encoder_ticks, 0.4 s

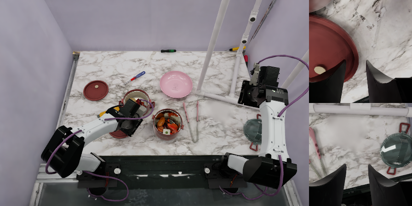R joints -15 68 74 -61 0 0, 259 -370 222, 54 -14 -83, -25 -97 1, 39. L joints -37 79 40 -31 0 0, 198 159 30, 28 -21 -94, -60 -80 0, 34. Camera -169 51 972, 49 -2 -87, -1 -100 1
1875,2818,2885,1349,2049,2047,39,1625,2942,2499,1692,2044,2051,34

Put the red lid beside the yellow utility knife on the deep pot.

1875,2818,2885,1349,2049,2047,38,1621,2962,2490,1712,2045,2053,34
